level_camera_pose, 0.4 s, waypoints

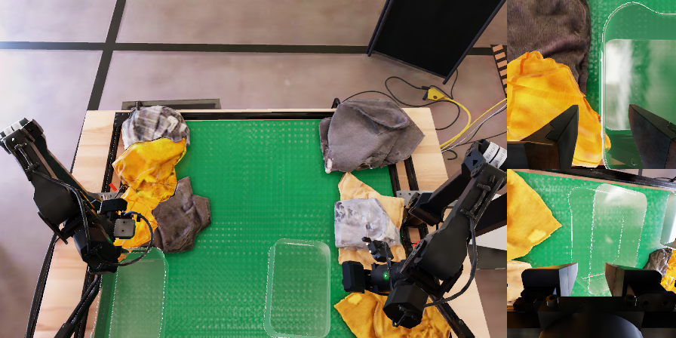R 231 851 97, -51 86 1, -86 -51 2, 35. L -327 881 198, 25 97 -6, 3 -8 -100, 35. Camera 1024, 0 91 42, 100 0 0
R558713274449586501414449502035 L418720300525597494503492400035

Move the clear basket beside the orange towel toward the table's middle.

R558713274449586501414449502036 L423729299525597494504493400036
